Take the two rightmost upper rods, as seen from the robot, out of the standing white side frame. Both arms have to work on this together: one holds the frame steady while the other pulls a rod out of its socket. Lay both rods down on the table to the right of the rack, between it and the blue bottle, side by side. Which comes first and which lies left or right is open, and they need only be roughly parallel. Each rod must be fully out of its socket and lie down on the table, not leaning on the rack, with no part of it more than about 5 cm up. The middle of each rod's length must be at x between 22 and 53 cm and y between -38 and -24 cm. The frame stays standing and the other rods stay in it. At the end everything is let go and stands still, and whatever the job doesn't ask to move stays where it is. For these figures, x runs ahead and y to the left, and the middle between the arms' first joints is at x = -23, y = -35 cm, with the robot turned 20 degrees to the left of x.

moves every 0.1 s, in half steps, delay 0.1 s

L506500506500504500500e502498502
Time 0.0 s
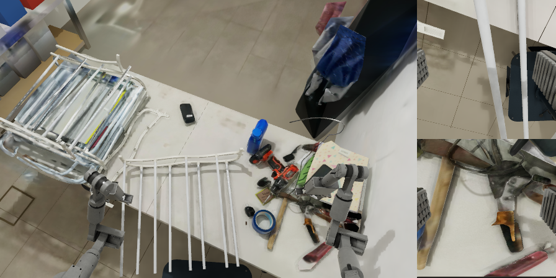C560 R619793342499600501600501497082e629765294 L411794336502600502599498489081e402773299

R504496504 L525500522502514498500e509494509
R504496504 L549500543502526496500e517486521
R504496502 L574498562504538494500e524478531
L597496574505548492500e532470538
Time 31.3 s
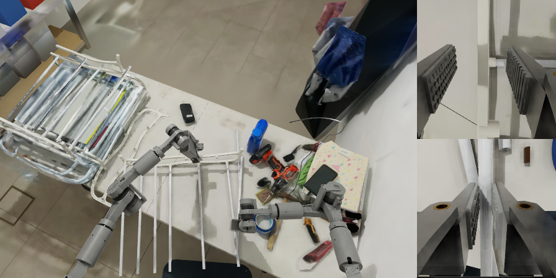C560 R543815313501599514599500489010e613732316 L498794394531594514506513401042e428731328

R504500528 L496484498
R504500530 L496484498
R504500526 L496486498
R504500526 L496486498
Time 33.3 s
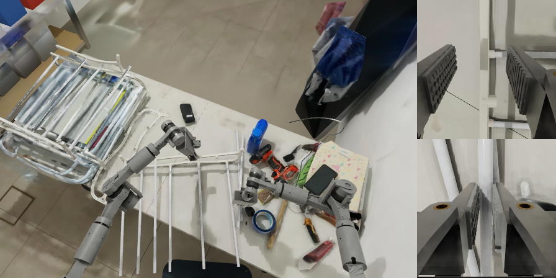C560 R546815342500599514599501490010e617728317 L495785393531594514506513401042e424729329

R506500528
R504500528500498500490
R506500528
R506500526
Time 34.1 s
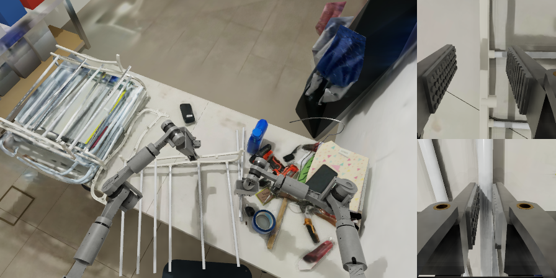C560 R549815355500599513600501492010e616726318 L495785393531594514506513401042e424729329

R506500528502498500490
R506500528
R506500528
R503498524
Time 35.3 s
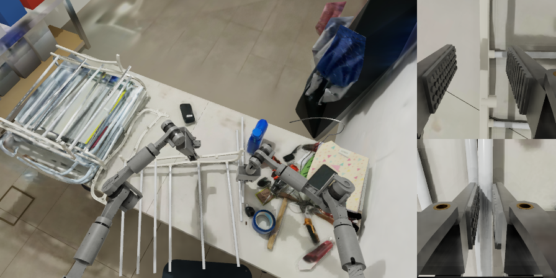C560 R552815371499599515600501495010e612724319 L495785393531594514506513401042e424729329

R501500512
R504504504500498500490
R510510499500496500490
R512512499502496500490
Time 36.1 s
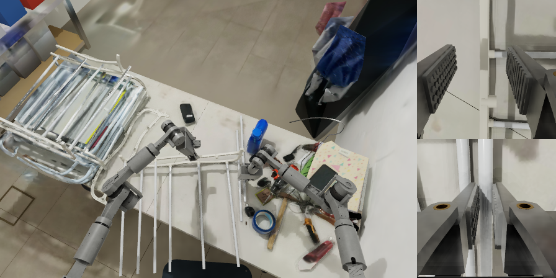C560 R554818372498599516600502500010e615725318 L495785393531594514506513401042e424729329

R508506500500498500490
R506506500
R506506500500498500490
R506506498502496500490
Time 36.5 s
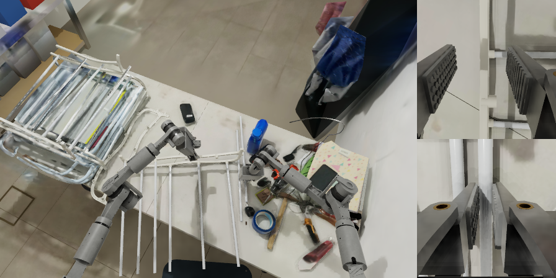C560 R556819372498599516600502501010e616726318 L495785393531594514506513401042e424729329

R506506498
R504504500
R504504500
R504504500500498500490
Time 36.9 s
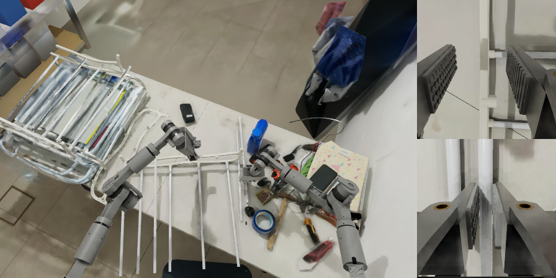C560 R556820372498599516600502503010e617727318 L495785393531594514506513401042e424729329

R504504500
R504504500
R504502500
R504502500500498500490
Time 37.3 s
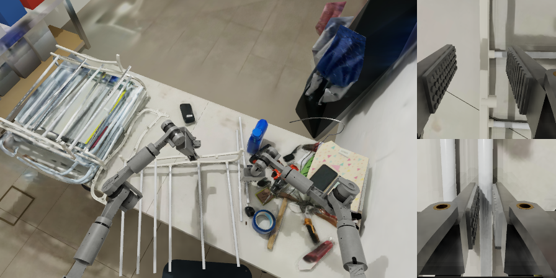C560 R557821372498599516600502503010e618727317 L495785393531594514506513401042e424729329

R502504500
R504504500
R504504500500498500490
R504504500
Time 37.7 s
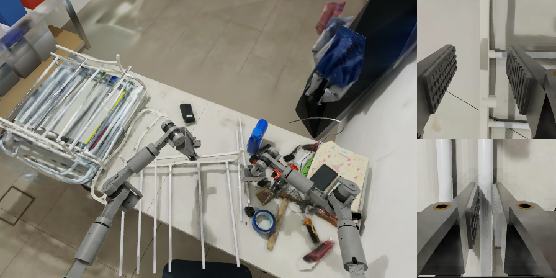C560 R558822372498599517600502505010e618727317 L495785393531594514506513401042e424729329

hold
hold
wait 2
R500500500500500500514
R500498500500500500512
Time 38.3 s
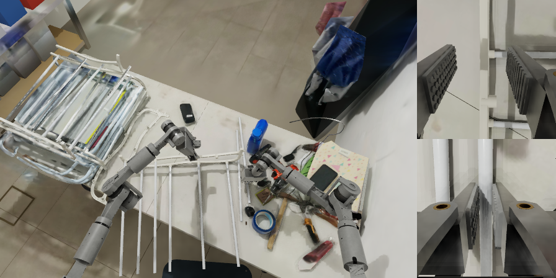C560 R558822372498599517600502505011e619727317 L495785393531594514506513401042e424729329

R500498500500500500511
hold
R500486500
R500474500
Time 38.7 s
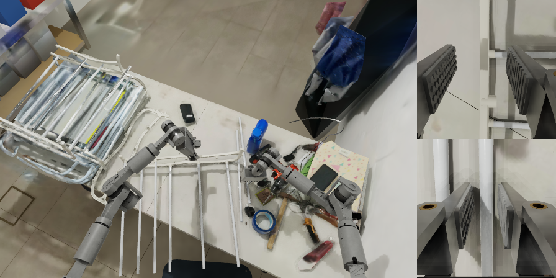C560 R558821372498599517600502505020e619727317 L495785393531594514506513401042e424729329

R500470500
R500470502
R500470502
R498470502
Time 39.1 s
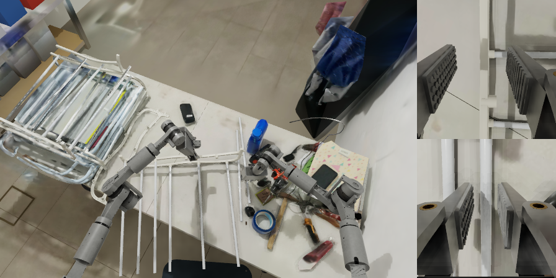C560 R559816372498599517600501506020e620724318 L495785393531594514506513401042e424729329

R498470500
R500474500
R500476502
R500472502
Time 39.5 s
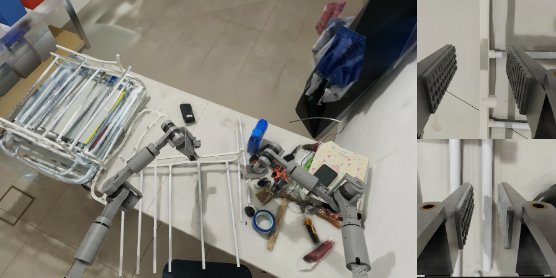C560 R558811372498599517600501506020e621721318 L495785393531594514506513401042e424729329

R500470502
R500470502
R500470500
R500470500
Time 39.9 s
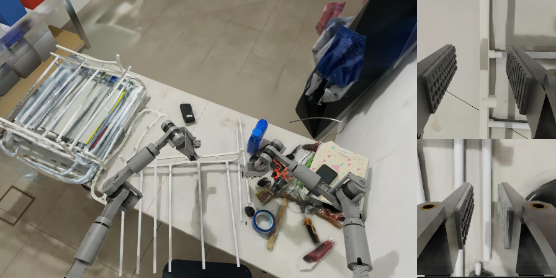C560 R559804372498599517600501506020e622718319 L495785393531594514506513401042e424729329

R498470502
R498472502
R500484502
R500496500
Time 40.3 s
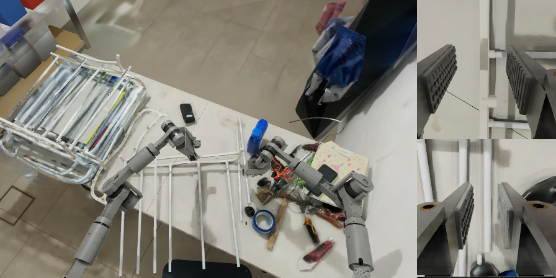C560 R558799372498599517600501506020e622715320 L495785393531594514506513401042e424729329

hold
hold
hold
hold
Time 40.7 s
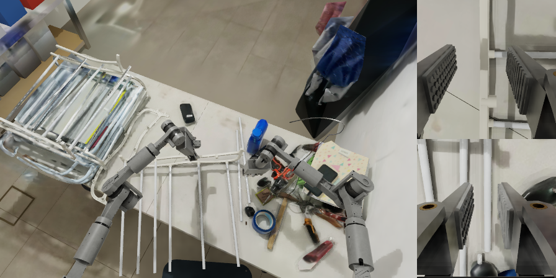C560 R558799372498599517600501506020e622715320 L495785393531594514506513401042e424729329

hold
hold
hold
hold
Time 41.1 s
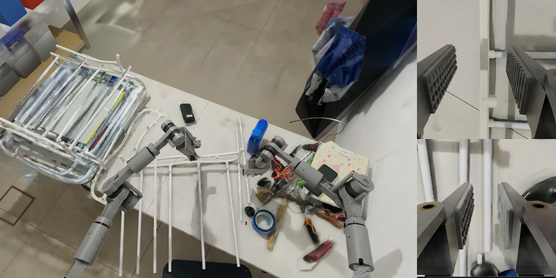C560 R558799372498599517600501506020e622715320 L495785393531594514506513401042e424729329

hold
hold
hold
hold
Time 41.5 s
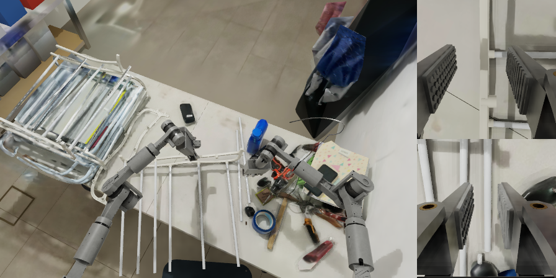C560 R558799372498599517600501506020e622715320 L495785393531594514506513401042e424729329

done
